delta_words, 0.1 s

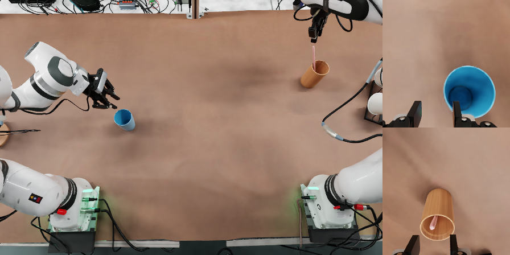R 511 794 686, 27 94 -21, 61 0 80, 38. L -336 904 443, 49 86 -11, -15 -4 -99, 39. Camera 1048, -1 94 34, 100 1 0

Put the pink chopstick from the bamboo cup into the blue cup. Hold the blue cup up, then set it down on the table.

R right 1 down 11 near 2 tipaway 0 close 1 L right 5 down 8 near 2 tipaway 0 open 1
